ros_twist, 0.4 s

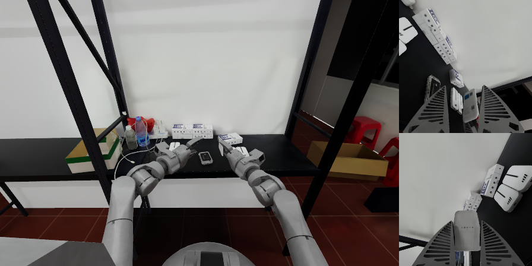R 454 -60 114, 93 36 -11, 2 -35 -94, 58. L 431 73 140, 86 -49 -13, -7 -37 92, 77. Base. Camera -241 27 557, 89 4 -46, 5 -100 -1

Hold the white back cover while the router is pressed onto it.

right_twist: {linear: {x: -0.025, y: -0.002, z: 0.023}, angular: {x: 0.43, y: 0.01, z: 0.11}}
right_gripper: {position: 0.052}
left_twist: {linear: {x: -0.043, y: -0.005, z: 0.006}, angular: {x: -0.38, y: 0.07, z: -0.03}}
left_gripper: {position: 0.078}
cmd_vel: {linear: {x: 0.000, y: 0.000}, angular: {z: 0.000}}
